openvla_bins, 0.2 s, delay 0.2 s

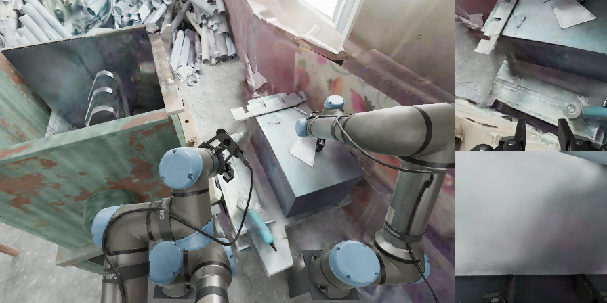R 495 -30 1151, 10 58 81, 35 -78 52, 62. L -12 29 682, 27 -1 96, 64 75 -17, 35. Camera 920, -3 -62 -79

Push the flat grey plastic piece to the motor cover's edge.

119 127 130 127 126 123 182 129 127 134 139 126 144 100
